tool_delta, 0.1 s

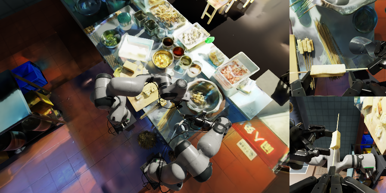R 304 1097 190, -92 0 40, 0 100 -1, 2. L 246 1090 271, 7 99 -14, 51 -15 -84, 78. Camera 1440, 0 95 30, 100 0 0

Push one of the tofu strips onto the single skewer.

R500500500500500500498 L505503502499503499501
